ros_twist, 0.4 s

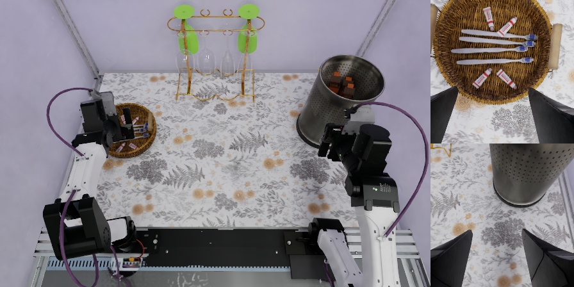R 237 -317 268, 90 -5 -44, -5 -100 0, 61. L 341 366 144, 74 12 -66, 16 -99 0, 90. Camera -171 14 943, 50 1 -86, 1 -100 -1

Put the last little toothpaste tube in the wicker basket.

right_twist: {linear: {x: 0.000, y: 0.000, z: 0.000}, angular: {x: 0.00, y: 0.00, z: 0.00}}
right_gripper: {position: 0.062}
left_twist: {linear: {x: 0.000, y: 0.000, z: -0.001}, angular: {x: 0.00, y: 0.01, z: 0.00}}
left_gripper: {position: 0.091}
